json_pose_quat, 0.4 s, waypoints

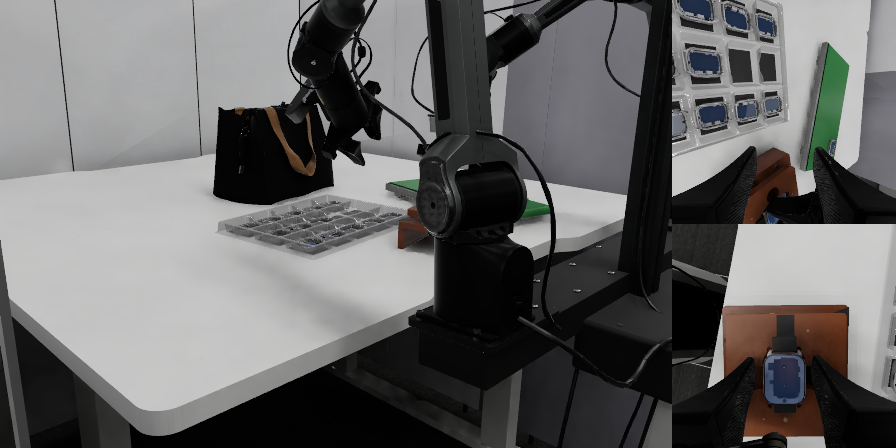R 230 18 82, -8 33 -94, 97 23 0, 46. L 366 80 155, 22 -68 -70, 0 -72 70, 46. Camera -343 810 302, 70 -66 -27, -68 -73 0
{"right": {"position": [0.230, 0.018, 0.082], "rotation": [0.137, -0.611, -0.773, -0.107], "gripper": 0.046}, "left": {"position": [0.366, 0.080, 0.155], "rotation": [0.374, 0.921, 0.044, 0.104], "gripper": 0.046}}

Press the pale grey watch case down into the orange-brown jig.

{"right": {"position": [0.233, 0.016, 0.093], "rotation": [0.136, -0.611, -0.772, -0.110], "gripper": 0.005}}
